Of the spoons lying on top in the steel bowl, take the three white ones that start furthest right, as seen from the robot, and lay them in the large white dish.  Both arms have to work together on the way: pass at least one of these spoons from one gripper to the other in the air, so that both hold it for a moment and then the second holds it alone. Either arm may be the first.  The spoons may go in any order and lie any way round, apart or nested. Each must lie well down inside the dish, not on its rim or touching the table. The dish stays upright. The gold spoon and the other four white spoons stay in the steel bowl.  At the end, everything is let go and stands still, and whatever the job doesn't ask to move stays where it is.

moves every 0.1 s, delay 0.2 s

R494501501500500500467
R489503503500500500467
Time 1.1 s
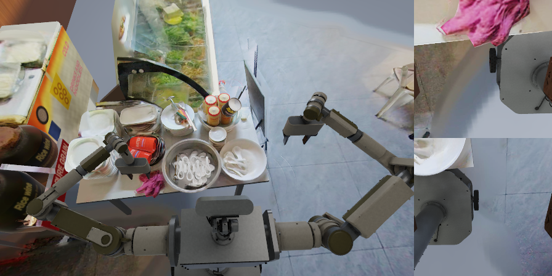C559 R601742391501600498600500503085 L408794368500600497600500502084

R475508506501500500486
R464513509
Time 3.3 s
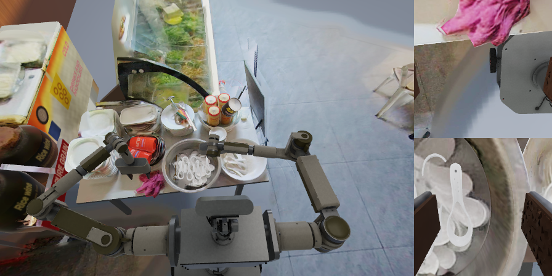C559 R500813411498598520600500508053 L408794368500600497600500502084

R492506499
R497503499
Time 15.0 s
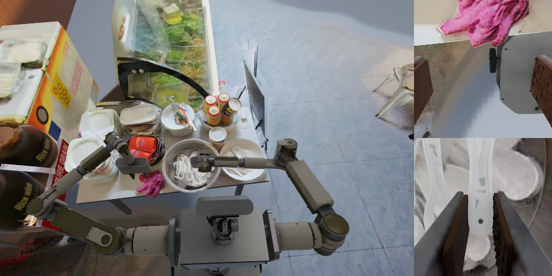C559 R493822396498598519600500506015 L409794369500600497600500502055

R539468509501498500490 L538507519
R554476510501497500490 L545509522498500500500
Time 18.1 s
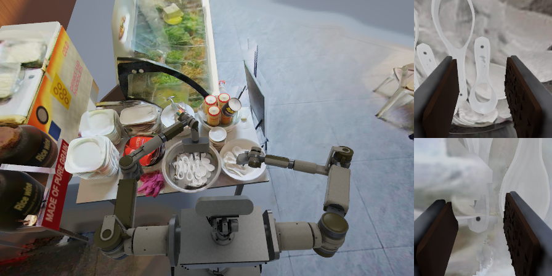C559 R557834407498598520599499512047 L482824409500599486600500506029

R479464496498534508500 L500519499
R479470497497538509500 L500512500
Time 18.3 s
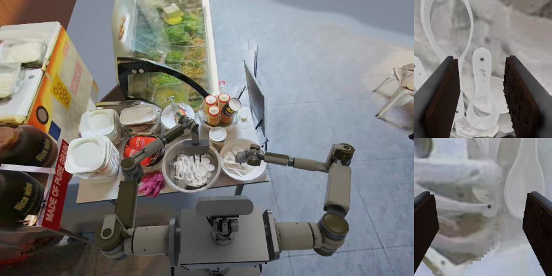C559 R554826406498598519600502500055 L482830408500599486600501506028

R481476497497539509500 L500509500
R482479497497539509500 L500504500500499500472
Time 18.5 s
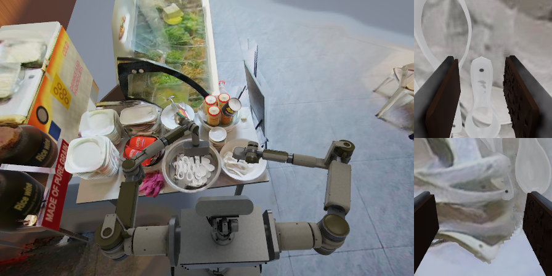C559 R549820405496598517595509471055 L482833409500599486600501507028

R483481497497539509500 L500501499500499500472
R483483496497539509500 L500500500500500500487
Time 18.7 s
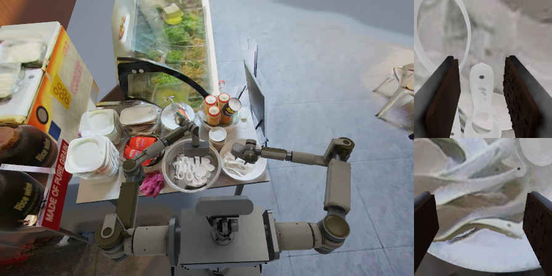C559 R545815404495599516581514443055 L482834409500599486600501507014

R483484496497539509500 L500500500500500500487
R483485496497539509500 L500500500500500500487
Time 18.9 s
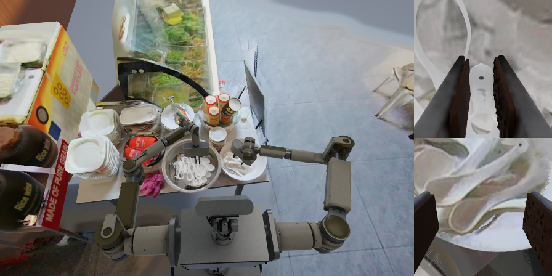C559 R542812403493599515559516421055 L482834409500599486600501507014

R483485496497540509500
R482485496497540509500 L502496500
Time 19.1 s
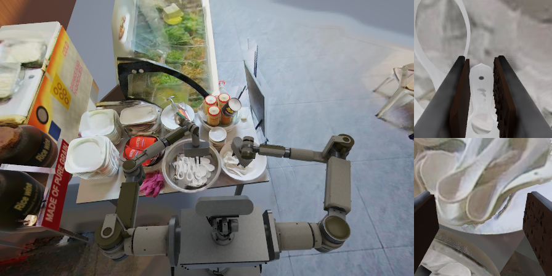C559 R539809402491598515531517406055 L482834409500599486600501507014

R482485496497539509500 L504492500
R480486495497538509500 L506484501
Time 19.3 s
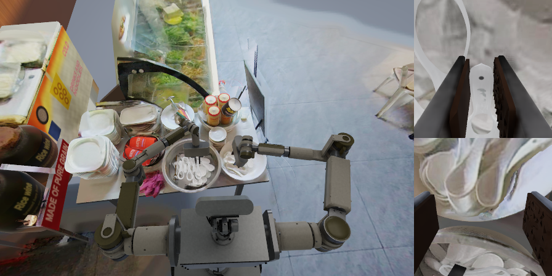C559 R535806401489598516498515401055 L482834409500599486600501507014

R478486495497539509500 L507478501
R474485494497539508500 L505481501
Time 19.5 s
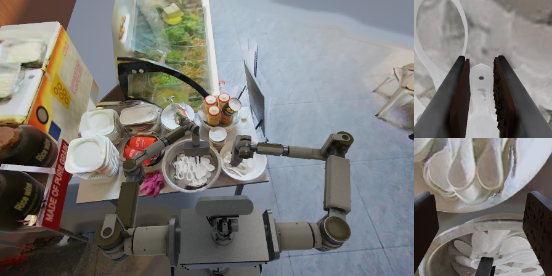C559 R531803400487598517468512406055 L483831409500599486600501507014

R471484493497538508500 L503487500
R475489493498525506500 L501493500
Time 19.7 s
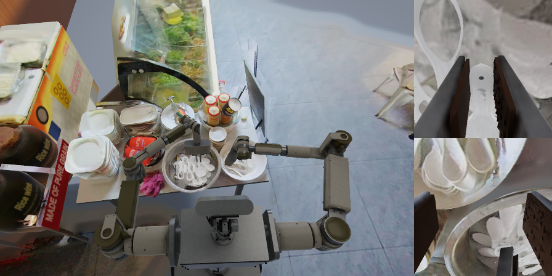C559 R526800398486597518441506420055 L484826409501599486600500507014

R482494495499514504500 L500498500
R491497498499506502500
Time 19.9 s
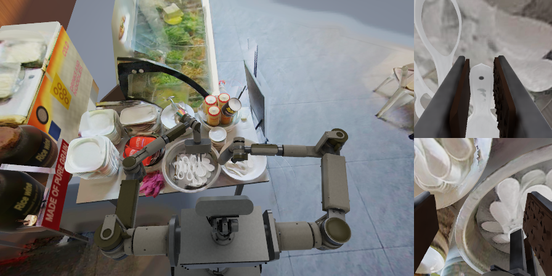C559 R520797396485597519425502434055 L485825409501599486600500507014

R497499499
hold
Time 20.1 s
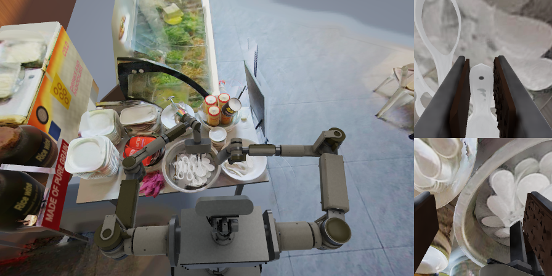C559 R518797395485597519421500438055 L485825409501599486600500507014

hold
hold
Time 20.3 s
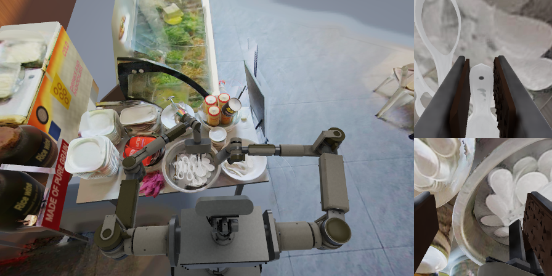C559 R518797396485597519422500438055 L485825409500599486600501507014

L501495500
L502490501
L508479503500493500490
L514470504500487500490
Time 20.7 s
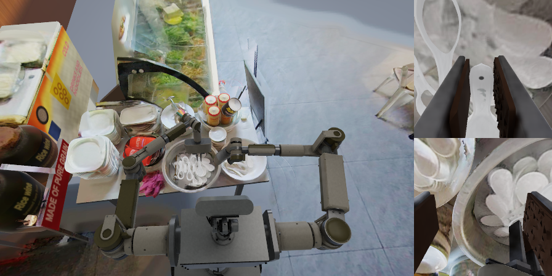C559 R518797396485597519422500438055 L485823409500599486600501507014

L522469506500477500490
L527472508500468500490
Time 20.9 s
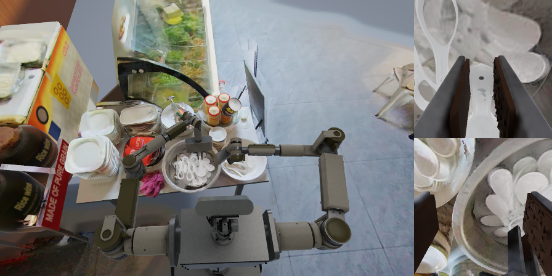C559 R518797396485597519422500438055 L488817410502599486599501517014

L530477508501470500490
L531481508501475500490
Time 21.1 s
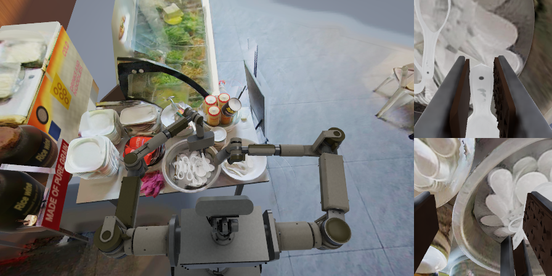C559 R518797396485597519422500438055 L493811411505599486591501541014

L523489505500487499490
L515495503500497499490
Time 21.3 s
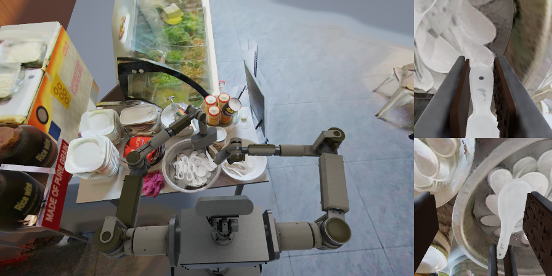C559 R518797396485597519422500438055 L500807413507599488581501558014

L507498502
L503499500
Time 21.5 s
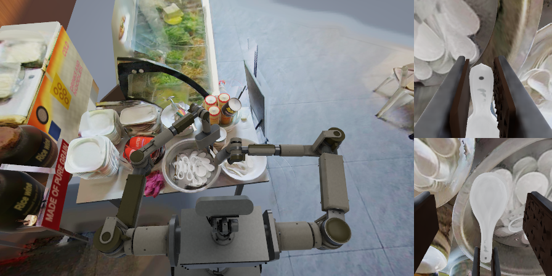C559 R518797396485597519422500438055 L502806414508599489580500561014

L500500500
hold
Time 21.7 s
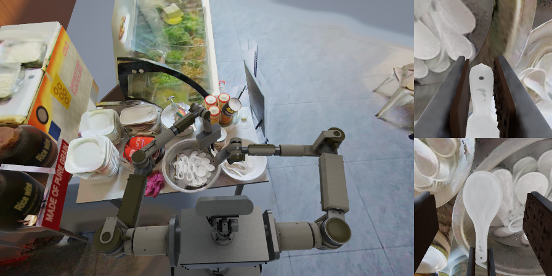C559 R518797396485597519422500438055 L503806414508599489580500561014

R498506503500501500500
R496511506
R493519508500502500500
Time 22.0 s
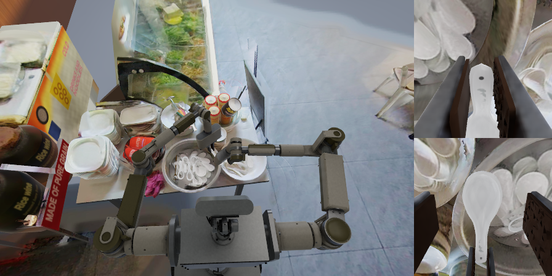C559 R518797396485597519421500438055 L503806414508599489580500561014

R492524510
R494522506
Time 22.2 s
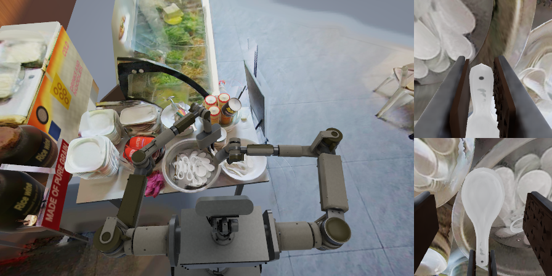C559 R517801398485597520421500439055 L503806414508599489580500561014

R497517503
R498512502
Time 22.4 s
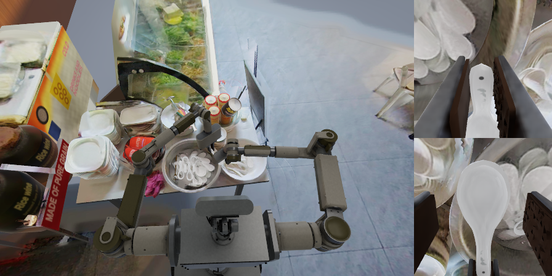C559 R515805400485597520420500440055 L503806414508599489580500561014

R498509501
R499504501500501500460
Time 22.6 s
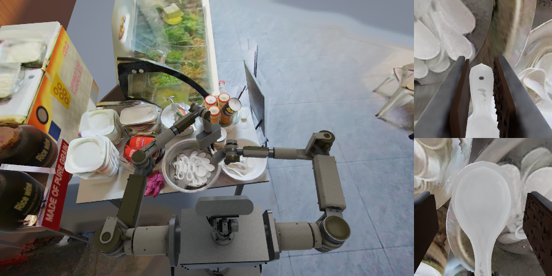C559 R515808400485597520420500440055 L503806414508599489580500561014

R500501500500501500460
R500500500501500500464
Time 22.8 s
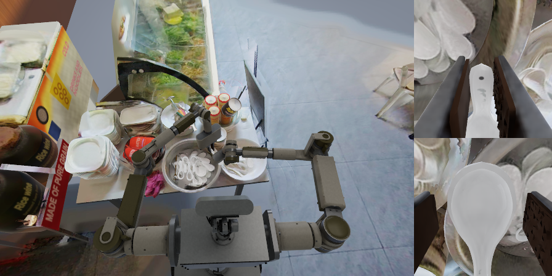C559 R514809400485597520420500440038 L503806414508599489580500561014

R500500500500500500464
R500500500500500500464
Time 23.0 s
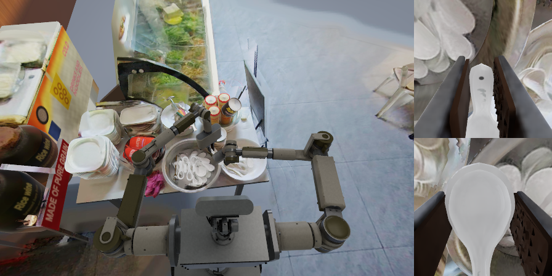C559 R514809401485597520420500440038 L504806414509599489580500560014

hold
hold
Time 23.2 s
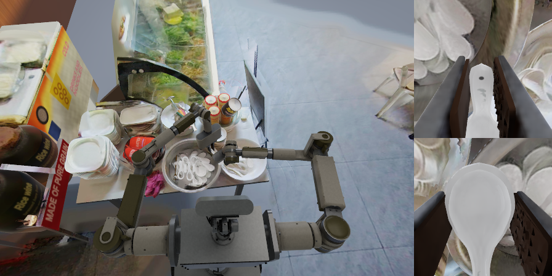C559 R514809400485597520420500440038 L503806414509599489580500560014

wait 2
L500500500500500500519
L500500500500500500519
L500500500500500500509
hold
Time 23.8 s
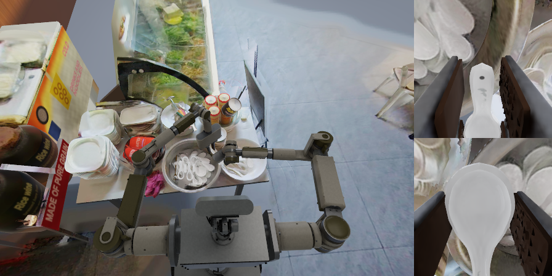C559 R514809401485597520420500440038 L504806414509599489580500561032

hold
hold
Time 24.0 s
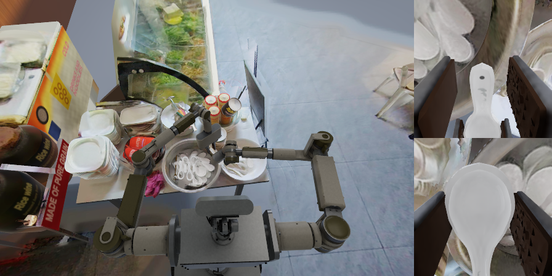C559 R514809401485597520420500440038 L504806414509599489580500561032

L499494501500500500519
L497487501500500500519
R507501502 L483478502500500500506
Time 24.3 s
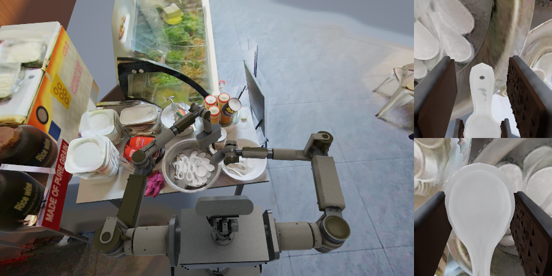C559 R514809401485597520420500440038 L503805414509599489580500560046

R514502504 L470472502
R530510508 L457477502
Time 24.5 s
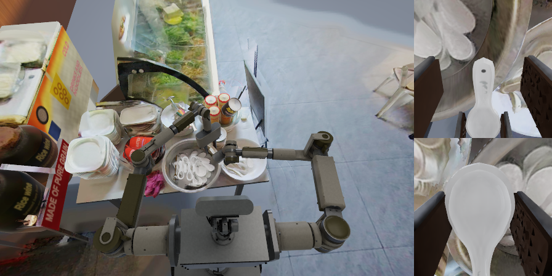C559 R515809401485597520420500441038 L501801414509599488580500560051

R541517511499499499490 L449484499
R549530512498499499490 L459492499
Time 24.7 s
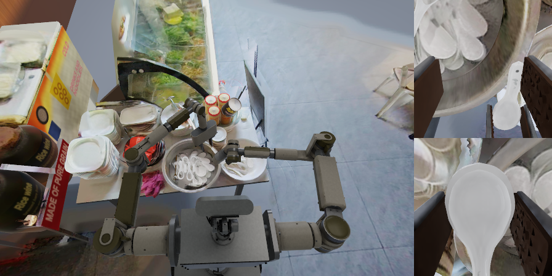C559 R520811403485597521420500440038 L493795414509599489580500560051

R550540512498499499490 L474496500
R542547509 L489499500
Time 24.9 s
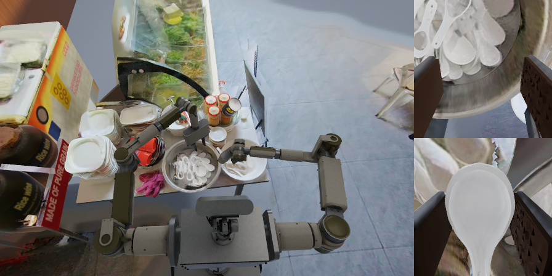C559 R532818406485597519421500439038 L482793414508599489580500561051

R532549506498500499490 L497500500
R520542503
